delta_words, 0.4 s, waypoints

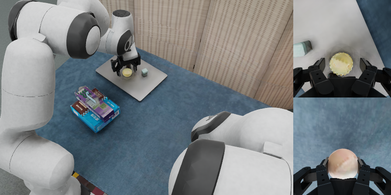R 241 873 344, -19 98 5, -40 -3 -92, 50. L -96 902 850, 0 100 0, -93 0 -37, 71. Camera 943, 0 79 61, 100 0 0

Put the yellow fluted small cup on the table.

R left 30 down 17 near 25 tipaway 1 ccw 1 tipright 2 close 10 L right 2 down 2 away 3 tipaway 0 close 14
